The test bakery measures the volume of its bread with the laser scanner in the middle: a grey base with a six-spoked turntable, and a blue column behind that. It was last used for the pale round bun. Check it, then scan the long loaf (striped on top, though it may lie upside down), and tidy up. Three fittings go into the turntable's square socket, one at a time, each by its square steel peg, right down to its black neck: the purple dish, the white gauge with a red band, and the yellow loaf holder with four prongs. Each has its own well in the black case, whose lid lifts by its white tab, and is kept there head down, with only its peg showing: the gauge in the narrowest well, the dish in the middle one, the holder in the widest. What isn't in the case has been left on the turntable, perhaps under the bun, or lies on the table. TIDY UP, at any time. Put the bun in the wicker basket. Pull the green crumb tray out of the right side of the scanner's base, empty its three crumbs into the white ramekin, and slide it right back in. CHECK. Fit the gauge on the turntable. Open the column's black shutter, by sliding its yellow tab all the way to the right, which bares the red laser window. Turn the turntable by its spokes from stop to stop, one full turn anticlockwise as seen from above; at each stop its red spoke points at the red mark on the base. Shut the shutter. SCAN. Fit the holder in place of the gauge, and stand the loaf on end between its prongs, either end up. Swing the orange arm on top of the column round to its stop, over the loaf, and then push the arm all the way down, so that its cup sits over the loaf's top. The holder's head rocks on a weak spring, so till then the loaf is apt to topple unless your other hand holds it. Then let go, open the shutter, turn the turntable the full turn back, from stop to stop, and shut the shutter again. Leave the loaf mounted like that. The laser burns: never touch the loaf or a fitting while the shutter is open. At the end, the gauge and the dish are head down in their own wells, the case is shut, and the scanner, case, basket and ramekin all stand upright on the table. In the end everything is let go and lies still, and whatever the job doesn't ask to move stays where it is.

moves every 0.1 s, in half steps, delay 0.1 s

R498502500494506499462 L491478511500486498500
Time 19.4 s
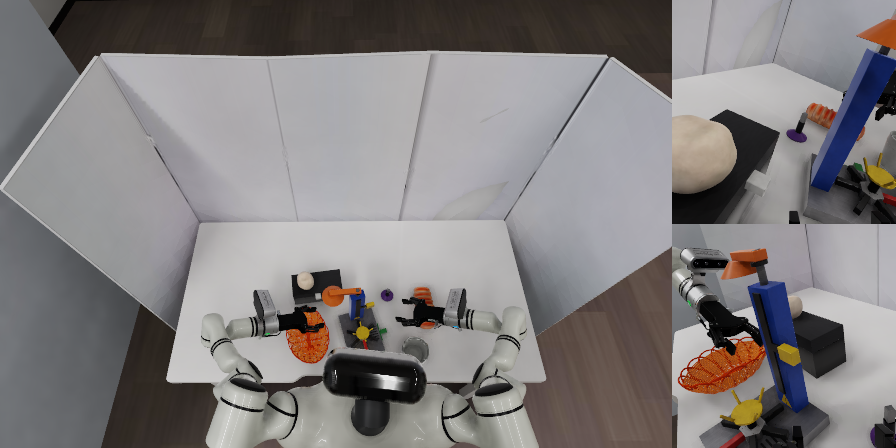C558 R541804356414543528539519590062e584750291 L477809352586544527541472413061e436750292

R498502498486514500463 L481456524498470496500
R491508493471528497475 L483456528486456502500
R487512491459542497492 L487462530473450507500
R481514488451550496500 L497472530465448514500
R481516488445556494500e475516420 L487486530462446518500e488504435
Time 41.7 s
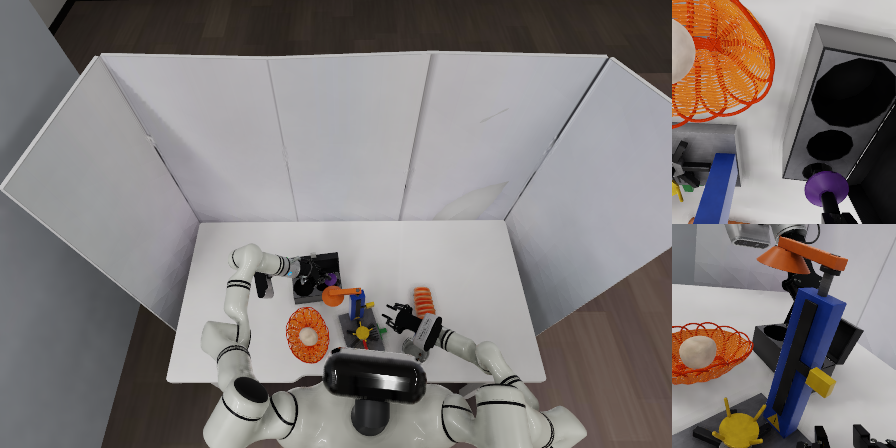C558 R529800351428543555549475583025e603742261 L481798382563576518472501596010e429734315

R467546405501528524500 L480528498
R456544429496530533500 L500512502
R455542457494532539500 L502502502
R454528499494528539500 L502498504
R455518527494522537500
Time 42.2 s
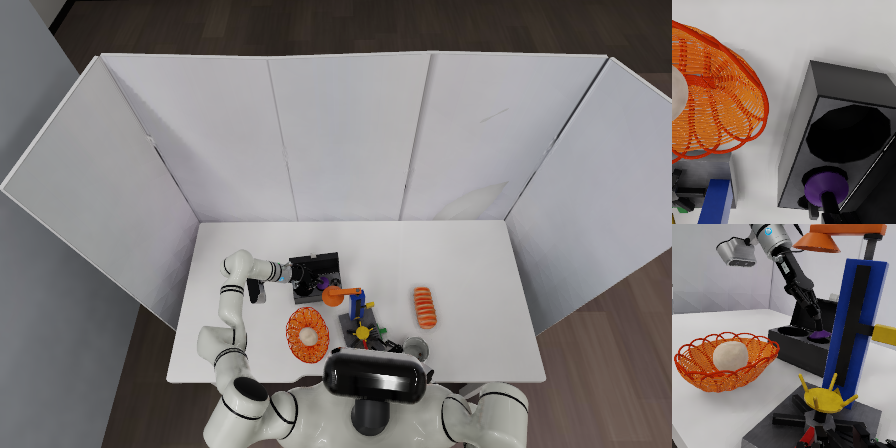C558 R521815332435528570571490570025e574749241 L476802381562576519471500596010e427735313

R471502529500510520500e486518540 L502496502
R485492514501502508500e504504514 L502496502
R503498506
R502500504
hold
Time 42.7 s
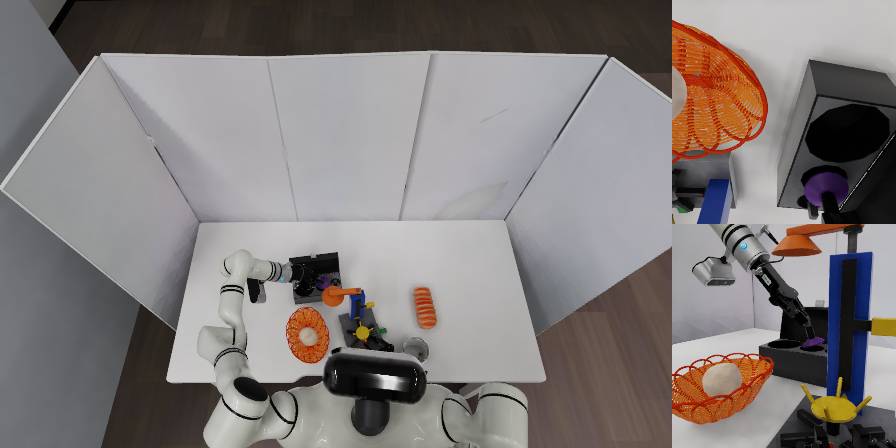C558 R516816335437521574576501565025e568752247 L476802382562576519471500596010e427735313

hold
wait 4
R493502509 L500502498496498500492
R486506518 L498504498492494503492
R479508527 L496508498496496502492
R477508529 L496512498
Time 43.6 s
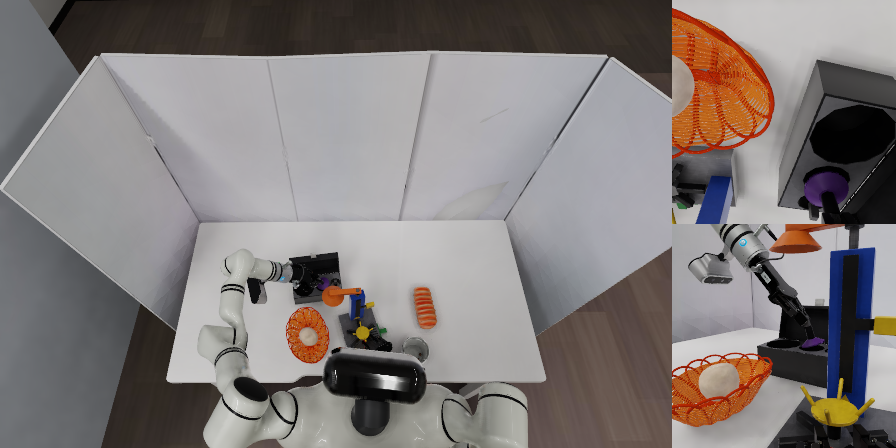C558 R514817338437521575576501565025e568753249 L476803381562576518468503595009e428735313

R481506524 L494516499
R484504522 L494518499
R491502511 L496514498
R498500504 L496514498
R500502500500502498483 L500512500497500508492
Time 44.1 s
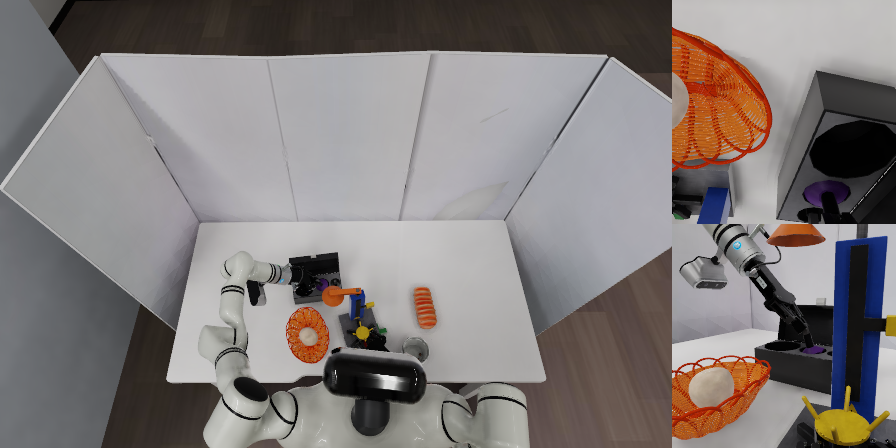C558 R510818343437520575576501564025e570755254 L475806381562576519468503595009e428735313

R500502500500502498483 L504508502496500515492
R502502500500500500490e517500506 L508506503496502519492
Re521500510 L510506503494502521492
R502492500 L510504503495502523492
R502480500 L511504505494502521492
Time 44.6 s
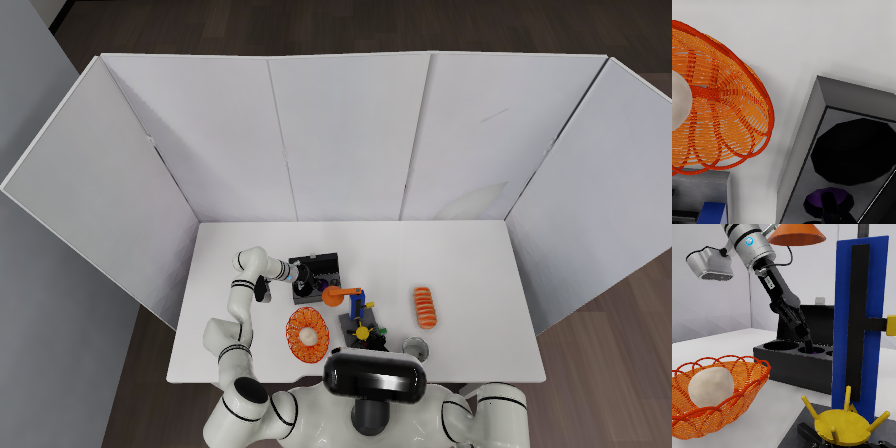C558 R510817343437521575577500564014e572754254 L476808381550585515467503594009e431734316

R502466498500500500504 L511506505496504521492
R504460498 L510508503496502521492
R514472500485502490500 L508516501497502512492
R527494503469504477500 L504524502
R541510505462504468500 L500516500
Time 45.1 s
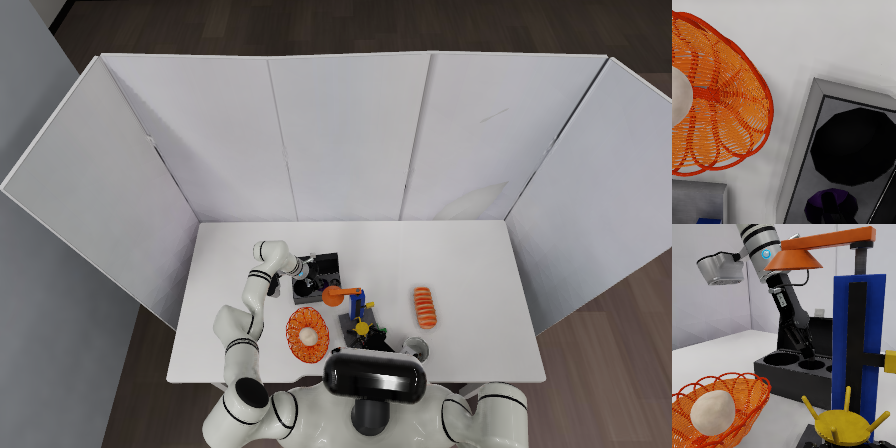C558 R510809344438528573577503564014e580751249 L478811382537592511467502594009e437731321

R549522506457504463500
R556518512459506460500 L500500502500500500514
R558518513459506458500e556486638 L500500500500500500511
R560520515455508459500 L500476502502500500508
R558516513453510461500 L500454502
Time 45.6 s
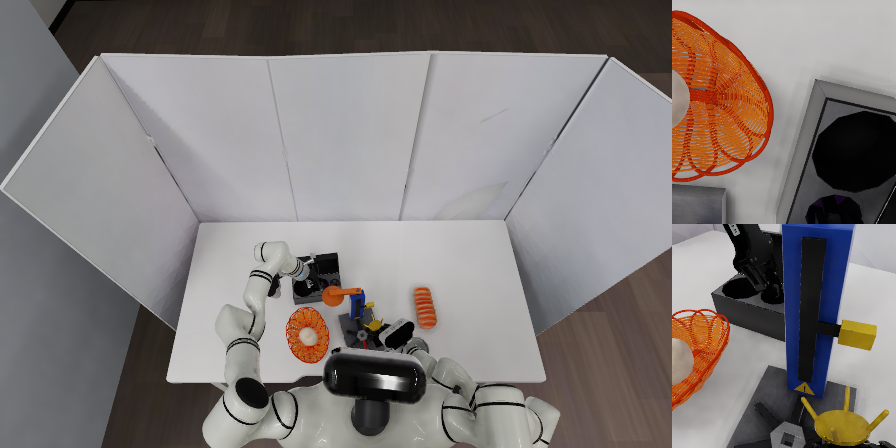C558 R523813346460572556583502556014e599746270 L479812382537592511467502594019e438731321

R560516515455508459500 L523464507504504496500
R556514516455508459500 L552482510505506491500
R558518515459514462500 L559500509507506489500
R554520516468516465500 L553514506505506489500
R529512507482508480500 L524514501
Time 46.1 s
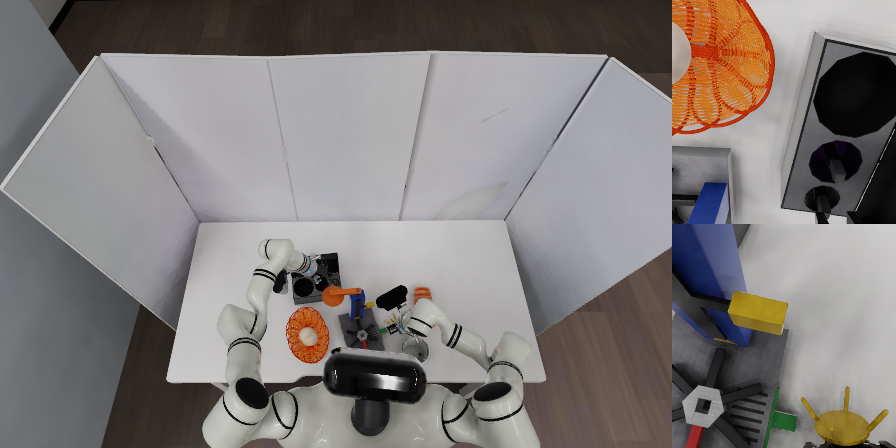C558 R541819349497597524589492546014e591740303 L488807383544589513471501596019e439731321

L510502501
R494500499
hold
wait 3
R500512502500504502500 L500510500
R500526504502506504500 L500522500
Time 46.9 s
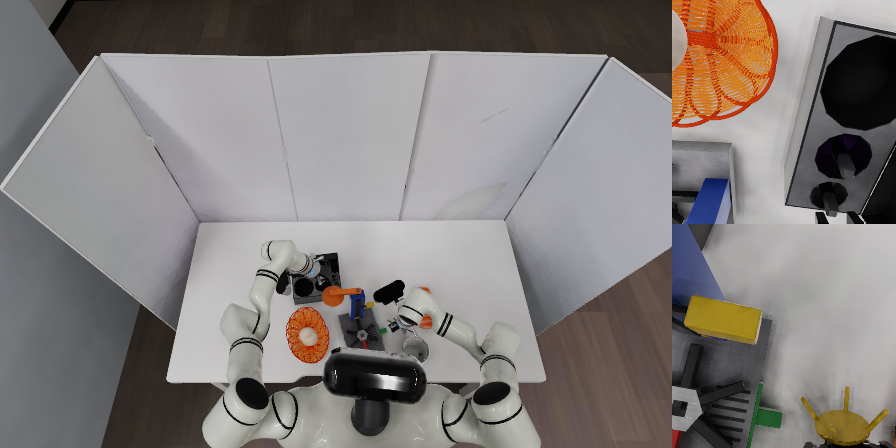C558 R543821350502598519589489544014e586739308 L490808384545588513472501596019e441731321

R500528502 L500526498
R500524498 L500520498
R498514498 L502510500
R500506498
R500502500500500500514 L502500500502500500481
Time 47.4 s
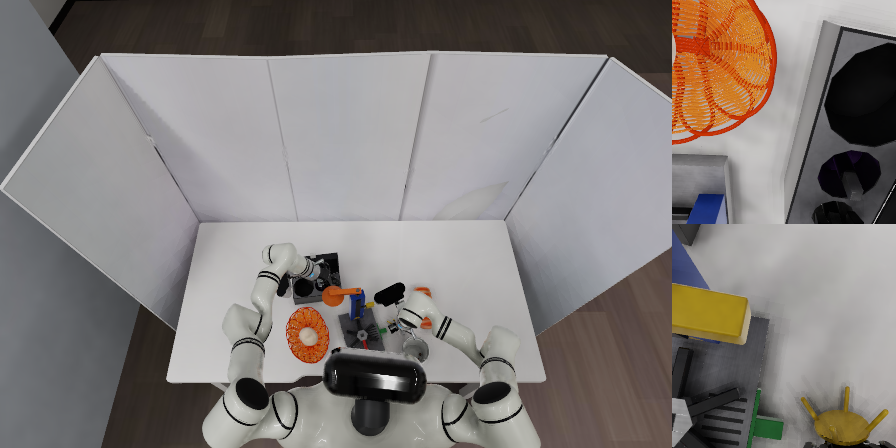C558 R543825350502598520590490542014e586741306 L490813383545589513472501596019e442731321

R502502500500500500507 L500498500502500500481
R500488498 L498502498498498500491
R499474494 L498502498498498500491
R491458491496504515500 L498488498500500500491
R483448490491508529500 L498474498
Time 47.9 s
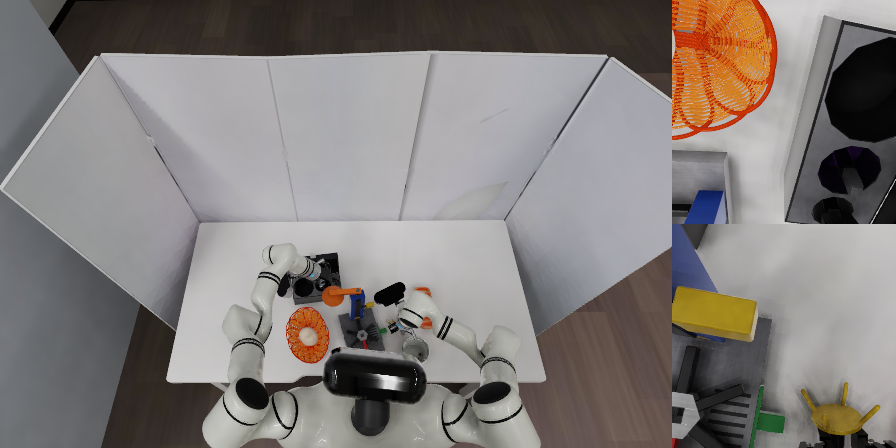C558 R542822349499598519590493542021e588740305 L490812383545588513471500596010e441732321

R478448486487514546524 L496460500
R468450484485516558524 L494452501
R468450484483520562516 L494448503
R466450482483520562500 L494448503
R466452482481520563500 L491456489513508494491
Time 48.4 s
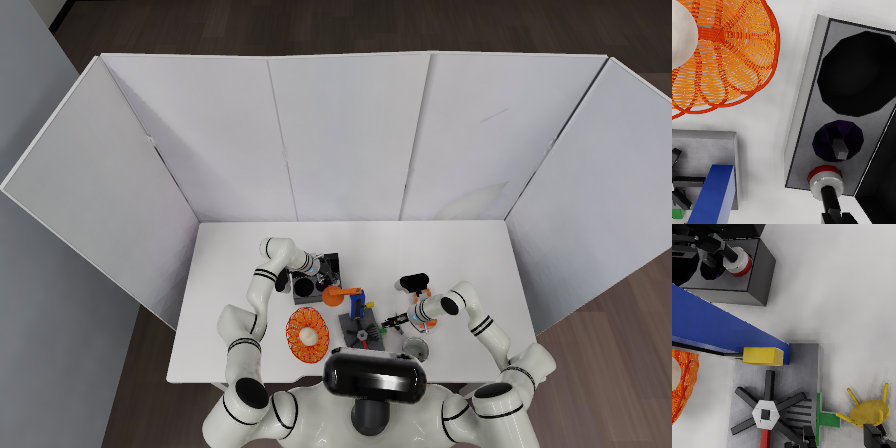C558 R532807346455589510586540530044e600739296 L490801383545588513472500596010e438732319

R464450484481520565500 L485464478529516489491
R462448486481520565500 L470496449542524483491
R458446485479520565500 L472512435556532477491
R454452483481516563500 L475522420560530477491
R450458484483514560500 L480516418562528479491
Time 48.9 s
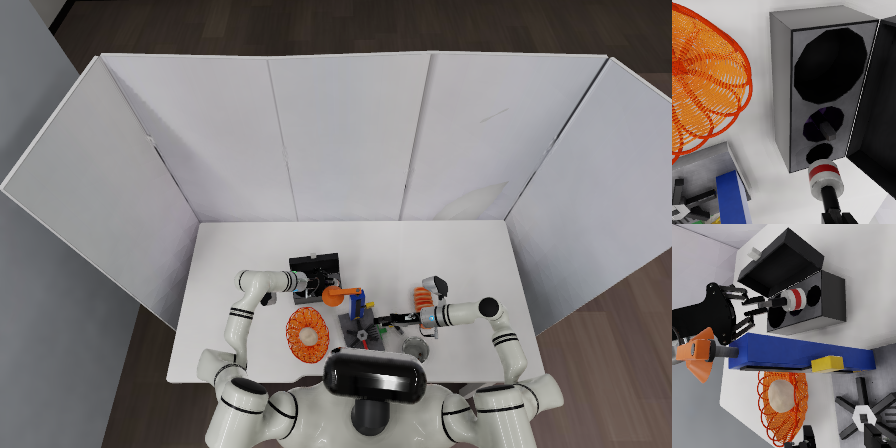C558 R522793343415551510552585509044e600744284 L487795374562571533495462592010e427745297

R467474490488508534500 L492510410565526484491
R487490495495502511500 L497506408569522486491
L505504403569522486491
L504502399573522488491e529498420
L519496401579522491491e525500453
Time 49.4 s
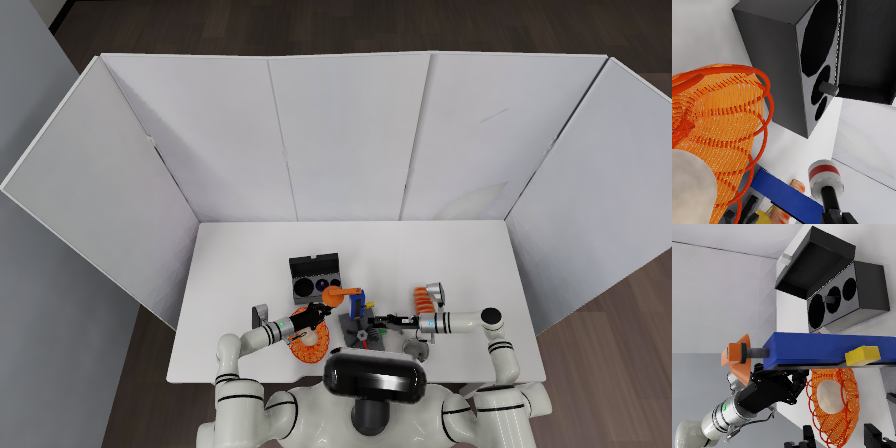C558 R517789341406533511534594501044e596748281 L486797352580537548511414549010e431752264

L527494406586522492491
L558488427588520496491
L584478446590516498491
L579476469564510497491
L557482485538506496491
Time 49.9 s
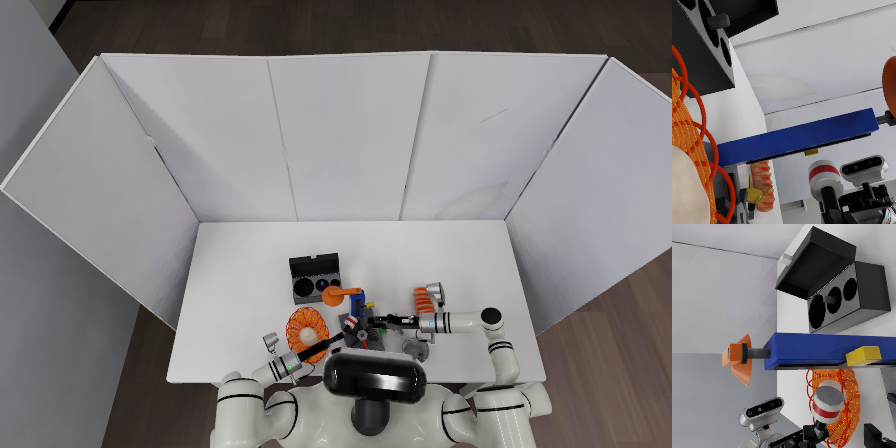C558 R517789341406533511533594501044e595748281 L498796333588502547515404477010e438754263

L526490497518502498491e499502522
L510496499e491500507
L494500503
L496502500
hold
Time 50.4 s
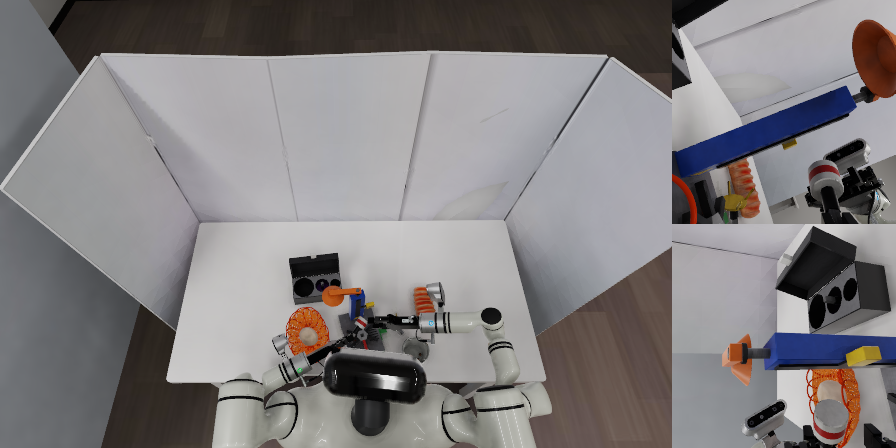C558 R517789341406533511533594501044e595748281 L504794332589496545513407465010e439755267

hold
R490504501
R480508502502500504500
R466514504505500506500
R457514507505500507500
R462510504
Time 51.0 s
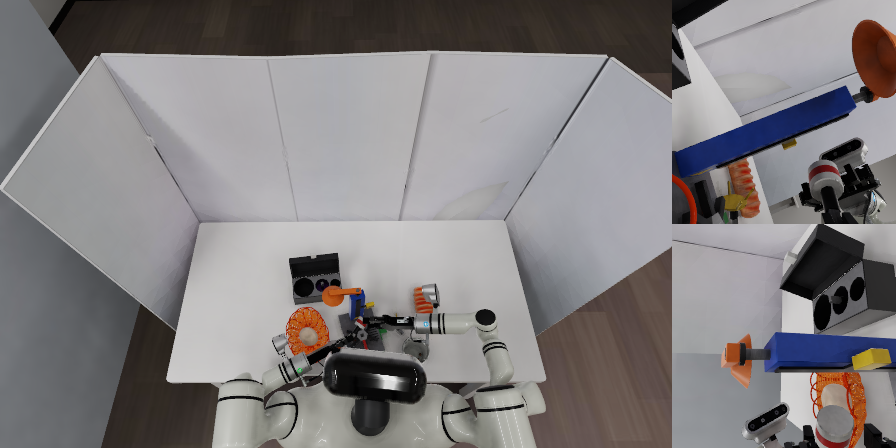C558 R512791342405530512530595504044e592749282 L503794332589496545513407465010e439754267

R472508503 Le486498502
R486506502 Le486498502
R496504500 L494502505
R500504500500500498476 L496500502
R502502500500500498476
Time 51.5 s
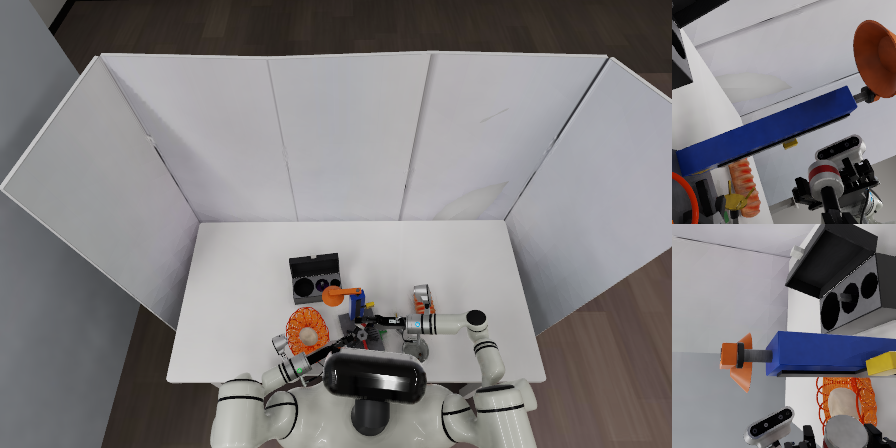C558 R508792343405528512529596505041e589750283 L503794332589496545513407465010e437754267

R502502500500500500484
R500502500500500500489
R500502500500500500489e512494503 L500500500500500500517
R500500500500500500489e514494502 L500500500500500500517
L487500493500500500514e478496503
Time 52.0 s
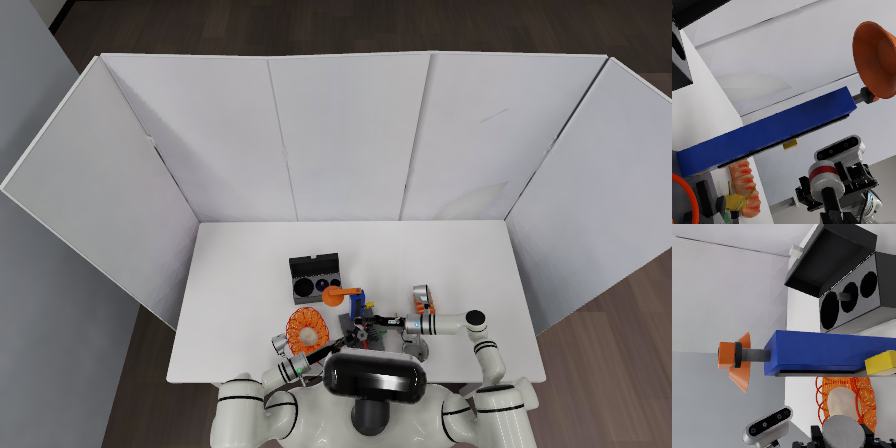C558 R507792342405528512529596505032e590750284 L503794332589496545513407465018e436754267

R502500502 L474502487e470492501
R502510500536488484490 L463518494510508521475
R506518499575474469490 L472526499522522538475
R510526499584472464490 L477534507532530549487
R510530499584472464490 L483542512537534558500
